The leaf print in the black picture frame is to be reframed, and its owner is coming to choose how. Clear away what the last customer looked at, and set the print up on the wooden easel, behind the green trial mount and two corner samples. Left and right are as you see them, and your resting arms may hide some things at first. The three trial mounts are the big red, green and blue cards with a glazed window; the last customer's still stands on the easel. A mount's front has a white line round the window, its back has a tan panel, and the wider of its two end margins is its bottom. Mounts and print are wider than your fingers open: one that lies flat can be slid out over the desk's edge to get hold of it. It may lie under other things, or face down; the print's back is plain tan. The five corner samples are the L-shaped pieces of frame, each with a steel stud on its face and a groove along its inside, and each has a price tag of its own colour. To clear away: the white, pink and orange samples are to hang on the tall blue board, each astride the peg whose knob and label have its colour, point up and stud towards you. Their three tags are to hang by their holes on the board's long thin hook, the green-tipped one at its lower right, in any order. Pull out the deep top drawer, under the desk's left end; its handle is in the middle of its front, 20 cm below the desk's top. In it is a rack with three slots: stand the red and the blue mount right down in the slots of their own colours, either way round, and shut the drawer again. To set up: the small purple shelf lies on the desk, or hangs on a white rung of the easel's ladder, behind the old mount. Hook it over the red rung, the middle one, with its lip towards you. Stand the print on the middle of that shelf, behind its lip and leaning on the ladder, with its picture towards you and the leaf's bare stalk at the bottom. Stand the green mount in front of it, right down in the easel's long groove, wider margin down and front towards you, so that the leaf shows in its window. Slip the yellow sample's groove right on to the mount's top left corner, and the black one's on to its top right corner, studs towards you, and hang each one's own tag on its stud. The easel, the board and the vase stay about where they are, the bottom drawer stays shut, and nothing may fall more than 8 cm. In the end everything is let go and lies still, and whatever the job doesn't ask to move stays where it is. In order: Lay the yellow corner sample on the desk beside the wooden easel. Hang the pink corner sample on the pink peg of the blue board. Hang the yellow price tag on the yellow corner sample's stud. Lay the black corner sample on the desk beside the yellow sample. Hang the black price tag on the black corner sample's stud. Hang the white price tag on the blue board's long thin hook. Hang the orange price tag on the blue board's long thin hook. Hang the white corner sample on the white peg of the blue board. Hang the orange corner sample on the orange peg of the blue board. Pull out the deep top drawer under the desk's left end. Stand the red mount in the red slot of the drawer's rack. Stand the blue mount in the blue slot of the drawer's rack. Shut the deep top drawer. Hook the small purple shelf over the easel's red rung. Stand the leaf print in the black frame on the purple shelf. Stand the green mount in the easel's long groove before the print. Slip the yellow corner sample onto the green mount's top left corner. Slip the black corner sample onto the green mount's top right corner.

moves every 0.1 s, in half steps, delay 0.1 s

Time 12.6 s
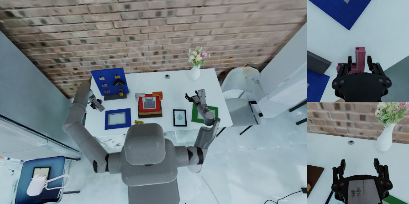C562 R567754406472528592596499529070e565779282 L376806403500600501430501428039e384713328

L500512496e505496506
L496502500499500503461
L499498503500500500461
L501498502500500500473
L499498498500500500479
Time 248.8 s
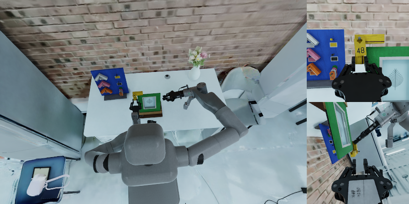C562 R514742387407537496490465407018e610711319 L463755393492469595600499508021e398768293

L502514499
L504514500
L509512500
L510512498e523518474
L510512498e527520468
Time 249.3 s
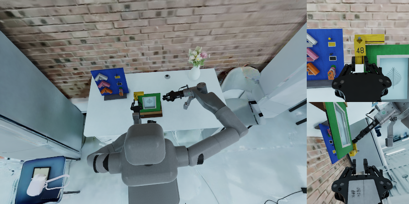C562 R514742387407537496490465407018e610711319 L465756393493468595600499507021e402772289

L505518498
L506514499
L509512500
L506508499e516508486
L504504498e511506486
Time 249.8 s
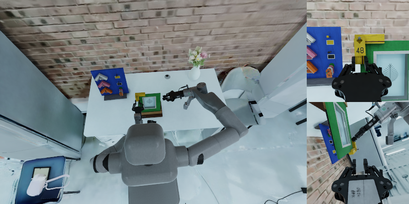C562 R514742387407537496490465407018e610711318 L467759393492469595600499508021e406774285

hold
hold
hold
R489516496487512499500 L500502500498500501514
R479534492472522501500 L500502500498500501514
R473546484464524503500 L500500500500500500512
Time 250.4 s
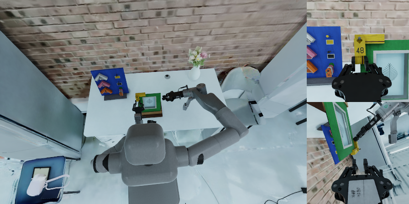C562 R513744388407537500484459410018e610712318 L467759392492470595600499508026e407775284

R473550484462526504500
R469554481458530504516 Le511506484
R468560482452532502516 Le513506481
R468560482452532502510 L498510481
R471558484452534502500 L501516462
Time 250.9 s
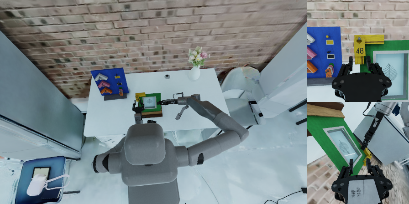C562 R505759385408537514462427444033e612715314 L467759391492469595600499508033e408776280

R476556486452536502500 L505520452
R478556486452536500500 L505520452e503502453
R485550485453536499500 L479528479492508501500e474488457
R486546482453536499500 L452542506483516501500
R491542480453536499500 L436534513483516501500
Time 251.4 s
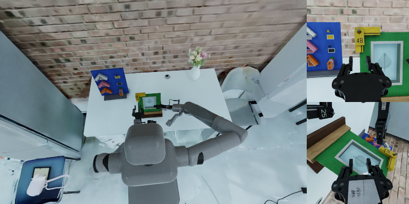C562 R500772383416546528451413496033e612717314 L464766385498475597600499502033e404774273

R493540479453536499500 L441526505483514501500
R495536478455536498500 L467510499490508502500
R496534477453536499500e496494511 L488500499
R498532475453534497500e494492516
R499528478455534496500
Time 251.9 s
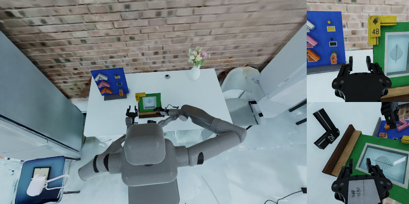C562 R501783378428562532457424549033e611717315 L456769385504482598600499496033e393767271

R497524479455536496500
R498524477455534496500
R500522476455534496500
R503522477455536496500
R500520476456534495500
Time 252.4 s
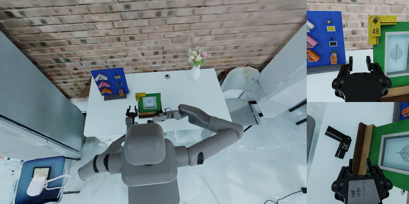C562 R502789373439575525476453585033e609718319 L456769385504483598600500496033e393767271

R500520476456532495500
R502516479459530496500
R506514484463528495500
R504512485467526495500
R502512486469524494500
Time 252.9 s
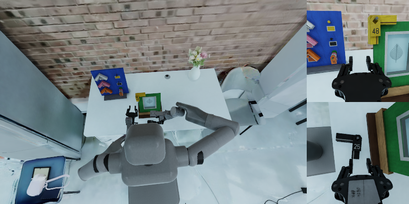C562 R503795365449586509504492600033e606720324 L456770385504483598600500496033e393767271

R501506493481514497500e492496512
Re496492506
R501498506
R500500504
hold
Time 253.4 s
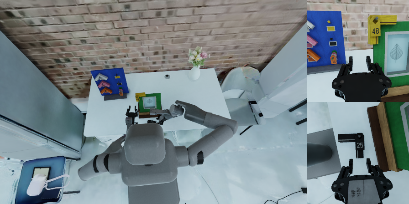C562 R504795364450587505510501599033e604721326 L456770385504483598600500496033e393767271

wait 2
R493514503
R486526504
R487530501
R492522501
R494518501
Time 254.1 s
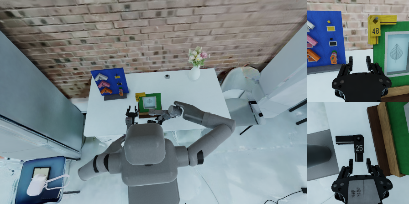C562 R501800365450587505510500599033e603722328 L456770385504483598600500496033e393767271

R494516501
R494514501
R494512501
R491512500
R491514500
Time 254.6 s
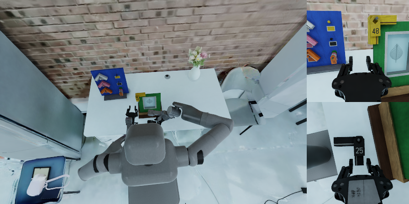C562 R499803366450587505511500599033e601724329 L456770385504483598600500496033e393767271

R496510500
R500504500502500499467
R501502502503500501467
R502500499500500500479
R502502499500500500480
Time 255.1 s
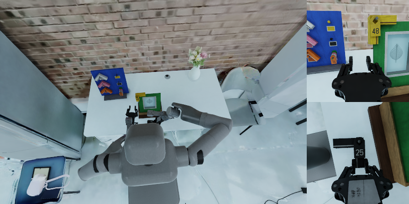C562 R499804366450586506510500599021e600725329 L456770385504483598600500496033e393767271

R502502499500500500480
R502500499500500500480
hold
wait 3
R500490500
R500478500
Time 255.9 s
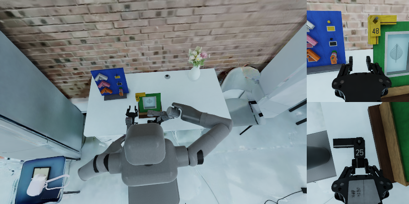C562 R499804366450587506510500599021e601725329 L456770385504483598600500496033e393767271

R498468501
R497466503
R497466503
R497466503
R496478511510508513490
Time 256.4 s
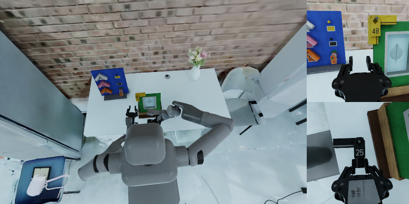C562 R499797365450587505510500599021e603723327 L456770385504483598600500496033e393767271

R496488520520514524490
R502496514521518528490
R501494517525520531490
R501492517526524534490
R504492514527526536490
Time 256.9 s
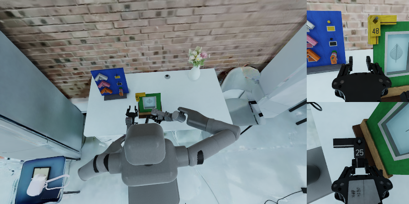C562 R498792373433566534530482594021e609724316 L456770385504483598600500496033e393767271

R508488507527528536490
R511486504527528536490
R512476503526530534490
R516470502524532535490
R520456504526532534490
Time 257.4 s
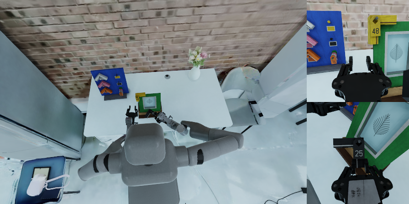C562 R501784377431527567561472574021e611729308 L456770385504483598600500496033e393767271

R523450507524534533490
R526440515523536531490e484530514
R527436516523538531490e479534521
R526430519522536530490
R525432522519534529490
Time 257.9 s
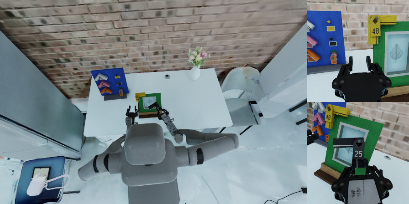C562 R509768381455492589588480542021e608736310 L456770385504483598600500496033e393767271

R523440522516528526490
R518450520512524521490
R516460526509520516490
R512464527508518514490e479540492
R511476534508518512490e475548489
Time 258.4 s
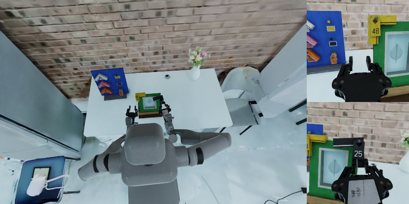C562 R514755388478476595598492521021e602745313 L456770385504483598600500496033e393767271

R508488538504518514490
R503494545503516512490
R499496547504516509490
R500496530502510505490e474534496
R499498512e489522485
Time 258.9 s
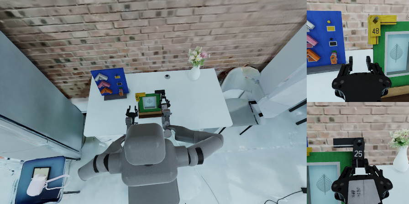C562 R515753397492472596600500508021e595753314 L456770385504483598600500496033e393767271

R503502501
hold
hold
hold
R500504500503498501490
R500510500503496501490
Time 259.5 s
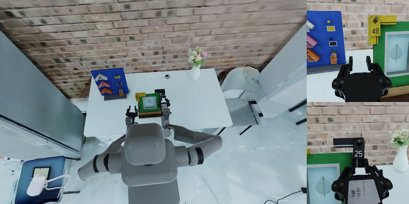C562 R515753397493472596600501508021e594756312 L456770385504483598600500496033e393767271

R500514500
R500508500e496522467
R495508498e491530460
R498514496
R494514496
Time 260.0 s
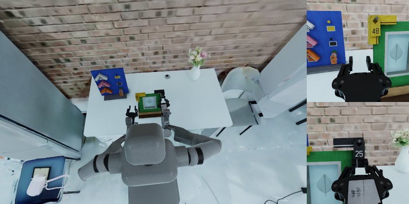C562 R514756397491471595600501509021e593759307 L456770385504483598600500496033e393767271

R493510499
R490510498e484526470
R489512496e481530462
R497516497
R495518498
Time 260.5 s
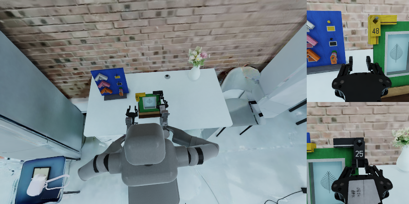C562 R511757396492471595600501509021e590764303 L456770385504483598600500496033e393767271

R495514498
R497504499e493508485
Re496508486
hold
hold
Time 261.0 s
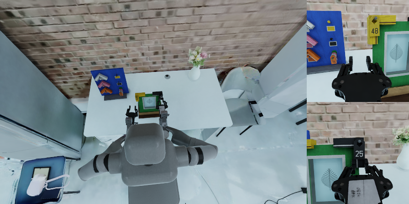C562 R511759396492471595600501509021e588765302 L456770385504483598600500496033e392767270

hold
R500500500498500501514 L461508487503490503536
R500500500498500501515 L423516475508482507536
R500500500500500500512 L406524470508478512524
Re492512477 L405524468508478512507
